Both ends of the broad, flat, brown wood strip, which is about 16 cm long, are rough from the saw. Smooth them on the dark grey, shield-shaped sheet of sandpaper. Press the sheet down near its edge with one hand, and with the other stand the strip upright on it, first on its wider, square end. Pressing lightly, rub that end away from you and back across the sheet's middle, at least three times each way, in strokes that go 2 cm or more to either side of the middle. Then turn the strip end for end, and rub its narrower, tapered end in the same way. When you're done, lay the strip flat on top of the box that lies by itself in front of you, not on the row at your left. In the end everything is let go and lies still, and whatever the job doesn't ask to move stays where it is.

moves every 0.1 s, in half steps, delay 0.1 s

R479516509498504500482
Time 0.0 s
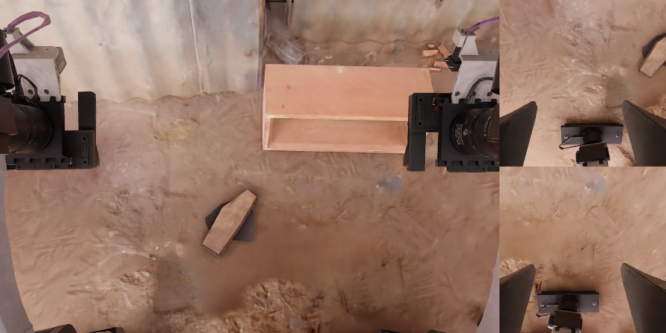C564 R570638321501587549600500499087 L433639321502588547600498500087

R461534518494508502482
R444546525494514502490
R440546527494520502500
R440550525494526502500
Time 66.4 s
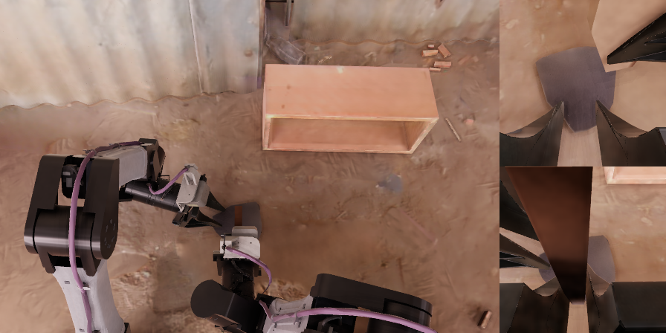C564 R496701314501517599600500499013 L489709321593531482480502402031

R496510500 L503518486
R502516498 L503522484492498498500
R504516498 L503520484492498498500
R502512498 L499520480490500501500
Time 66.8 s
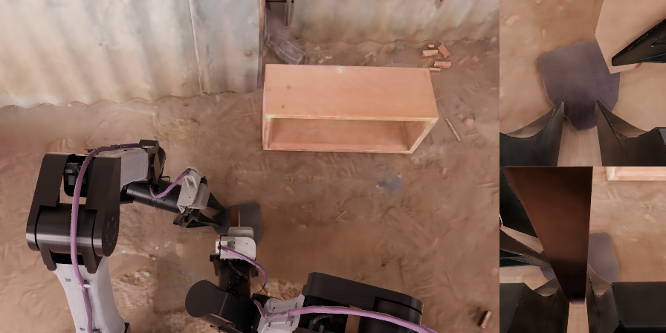C564 R495703314501518598600499499013 L489711321593531482480504402031

R502512498 L495522476490502507500
R504516498 L491528475489504509500
R504512498 L491528475489504511500
R504512498 L490536471489506515500
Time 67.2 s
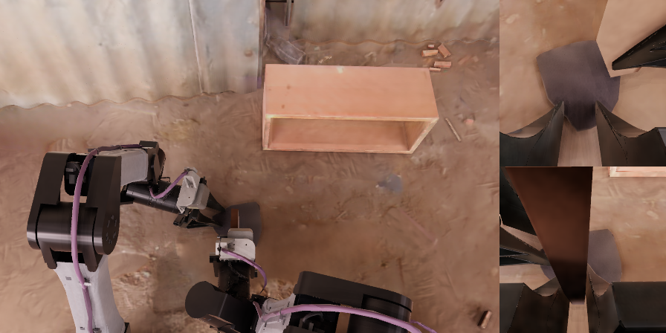C564 R495705314501517598600500499013 L489711321594530482481503402031

R506510498 L486542469489508519500
R506512498 L482548467489508521500
R506512498 L480550465487508523500
R506514498 L478556461486510527500
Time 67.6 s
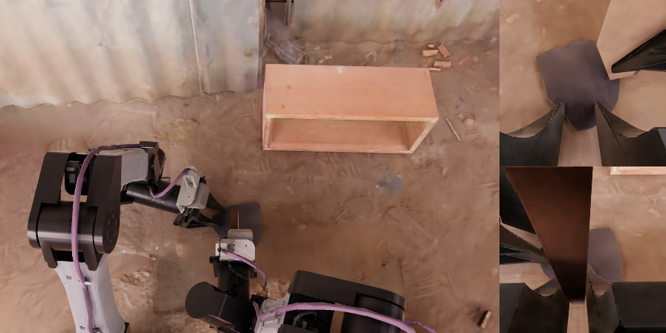C564 R494705314501517598600501499013 L489711321594530482481503402031

R506514498 L474562458484512529500
R506512498 L471570454484512533500
R506512498 L469574452484514535500
R510512507 L469572452486514535500
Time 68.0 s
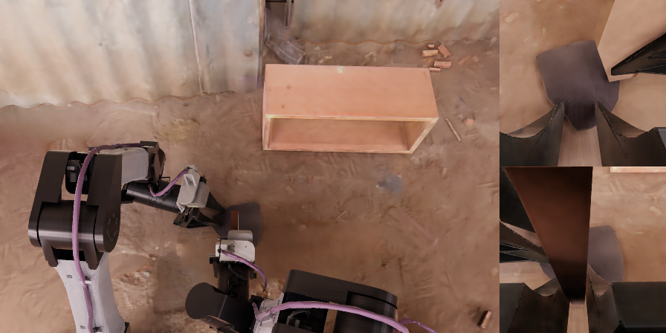C564 R494706314502517599600501498013 L489711321594530482481501402031

R511510515 L469572452486514535500
R511512513496496494490 L469572452486514535500
R513512517496496492490 L469572452486514535500
R513514519497496490490 L469572452486514535500
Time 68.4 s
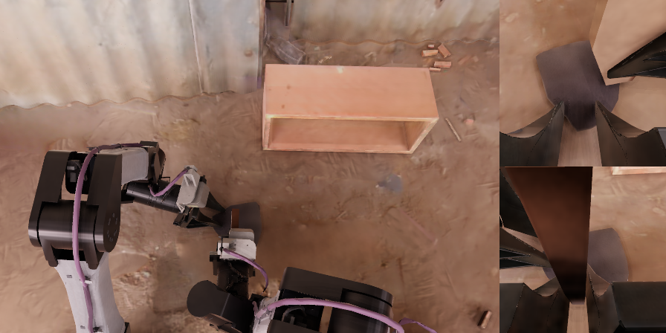C564 R493706315501515599600505498013 L489711321594530482481501402031

R515516521495498488490 L469572454486514535500
R515514523495496488490 L469572454486512535500
R512512527495496490490 L469572454486512535500
R512512529495496490490 L467572452486512535500
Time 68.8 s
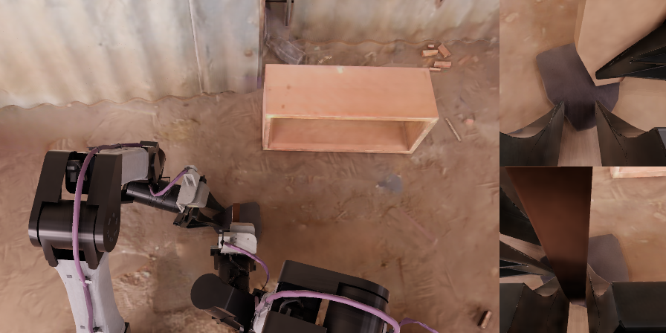C564 R495706319502516599600504497013 L489711321594530482481501402031

R506512526495496490490 L467572450484512535500
R506512526496496492490 L469572450484514535500
R504512528496496494490 L469572450484514535500
R505512520496496492490 L469572452486514535500
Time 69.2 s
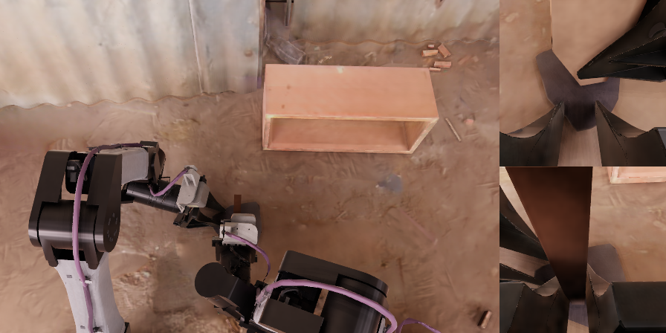C564 R495706322502516599600503497013 L489711321594530482481501402031

R505512522494494492490 L469572454486514535500
R505512524494494492490 L469572452486514535500
R504512528496494494490 L469572454486514535500
R504510528496494494490 L469572454486514535500
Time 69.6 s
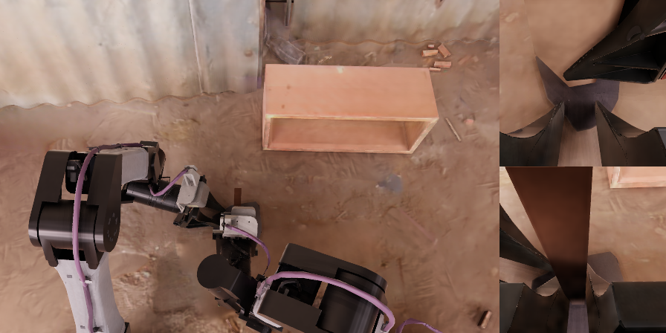C564 R495706326502516599600503497013 L489711321594530482481501402031

R502510526496494492490 L469572454486514535500
R502510526496494492490 L469572454488514535500
R503512524496496494490 L467572454488514535500
R503510522496496494490 L467572454486512535500
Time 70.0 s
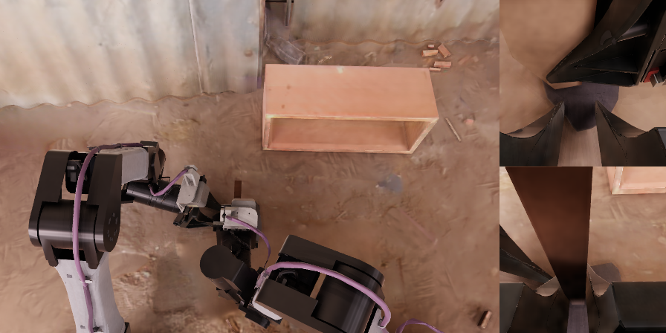C564 R495706329502516599600502497013 L489711321594530482481501402031

R503510522496496494490 L469572454486514535500
R503510522496494494490 L469572452486514535500
R503510520496494494490 L469572454488514535500
R503510514496494494490 L467572454488514535500
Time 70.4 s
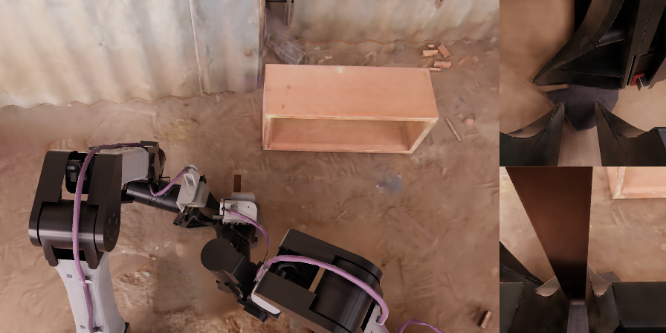C564 R495706332502516599600502497013 L489711321594530482481501402031

R504510508496496494490 L469572452486514535500
R504510506496496496490 L469572452486514535500
R504510506496496496490 L469572454488514535500
R504510506496496496490 L467572454488514535500
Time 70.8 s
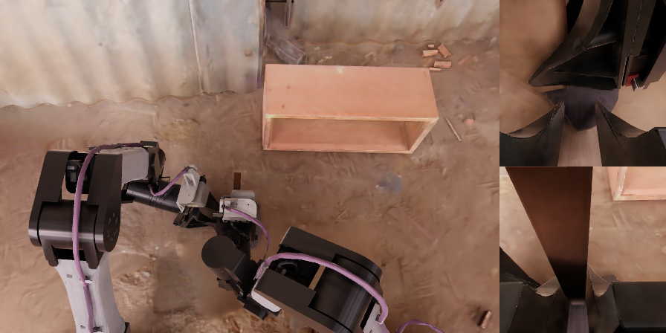C564 R495706333502516599600502498013 L489711321594530482481501402031

R504510504496496496490 L467572454486512535500
R504508502 L469572454486514535500
R504508502 L469572452486514535500
R504508500 L469572452488514535500
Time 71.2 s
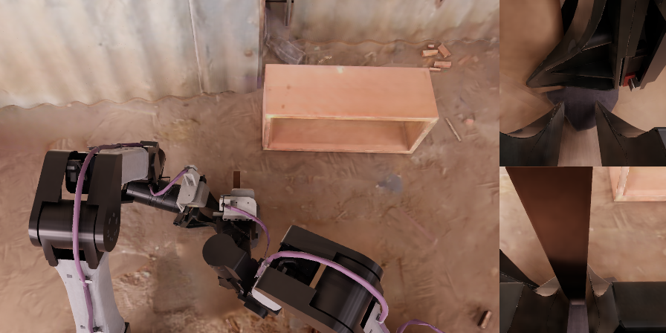C564 R495707333501516599600501499013 L489711321594530482481501402031

R504506500 L469572454488514535500
R504506500 L467572452486514535500
R504508492 L467572452486512535500
R501510484 L469572454488514535500
R501512480 L469572450486514535500
R500512474 L469572450486514535500
R502512468 L469572452486514535500
R502512460 L469572452486514535500
R503512454 L467572454486514535500
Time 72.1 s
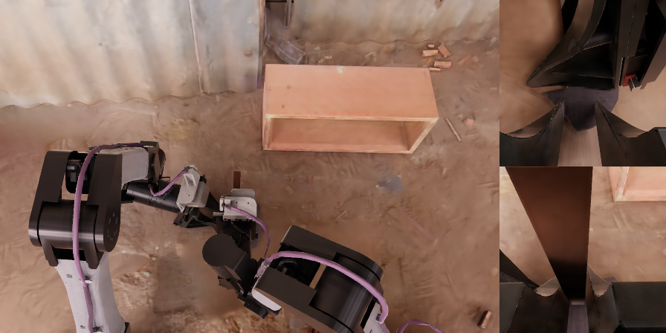C564 R495706333502516599600501498013 L489711321594530482481501402031

R503514452 L467572454488512535500
R503514450 L469572454488514535500
R503514448496496498490 L469572450486514535500
R503512446496496498490 L469572450486514535500
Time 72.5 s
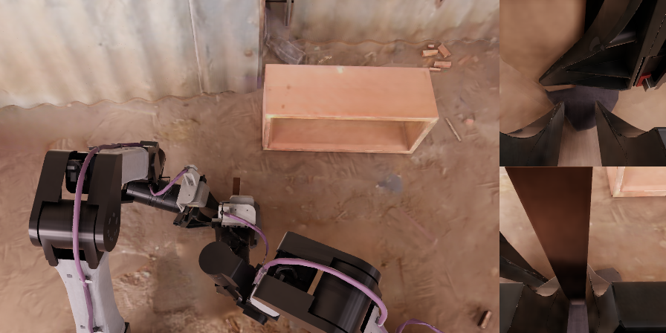C564 R495706329503515599600502496013 L489711321594530482481501402031

R503512446494496498490 L467572452486514535500
R501512448494496498490 L467572452486514535500
R503512450496496500490 L469572454488514535500
R502512458 L469572452488514535500
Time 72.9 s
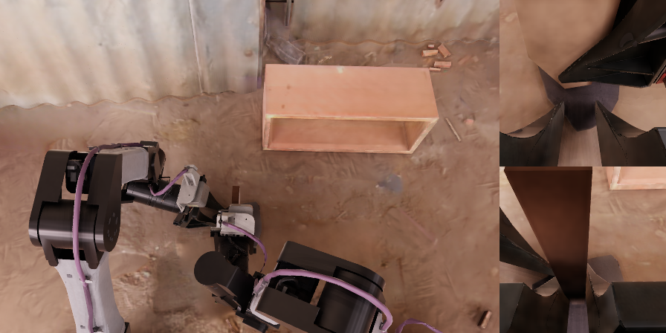C564 R495706325504516599600501495013 L489711321594530482481501402031

R502512458496494498490 L469572452488514535500
R503512454496494498490 L467572452486514535500
R503512450496492498490 L467572450486514535500
R503512450496492498490 L469572452488514535500
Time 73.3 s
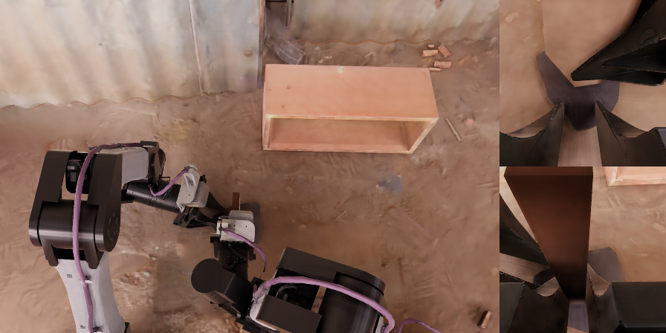C564 R495706322505516599600502495013 L489711321594530482481501402031

R503512450496492498490 L469572452488514535500
R503512450496494498490 L469572452486514535500
R503512450496494498490 L467572450486514535500
R503512452498494500490 L467572452486514535500
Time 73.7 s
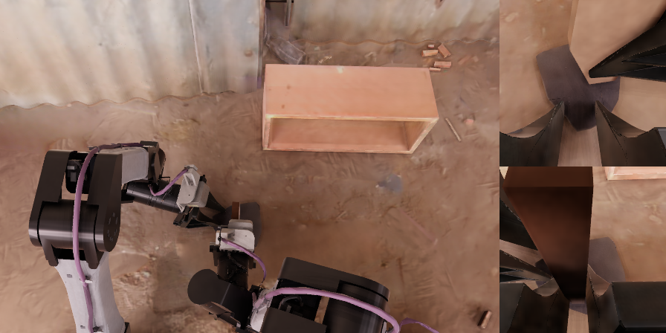C564 R495706318505516599600501495013 L489711321594530482481501402031

R503512456498492500490 L469572454488514535500
R503512456496492500490 L469572452488514535500
R502512458496492498490 L469572452488514535500
R502512458496492500490 L467572452486514535500
